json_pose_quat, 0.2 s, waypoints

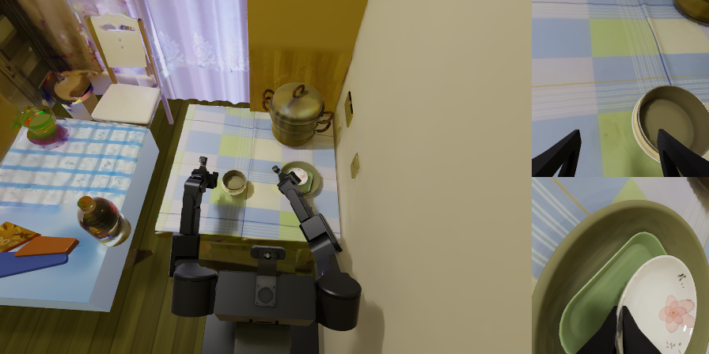R 632 -98 43, 65 -15 -75, 49 -67 56, 3. L 561 274 171, 78 -18 -60, -17 -98 8, 59. Camera -175 12 1317, 54 1 -84, 6 -100 3
{"right": {"position": [0.632, -0.098, 0.043], "rotation": [0.203, 0.867, 0.350, 0.290], "gripper": 0.003}, "left": {"position": [0.561, 0.274, 0.171], "rotation": [0.073, 0.893, -0.057, 0.441], "gripper": 0.059}}

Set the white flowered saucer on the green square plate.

{"right": {"position": [0.633, -0.102, 0.032], "rotation": [0.204, 0.869, 0.350, 0.283], "gripper": 0.000}, "left": {"gripper": 0.060}}
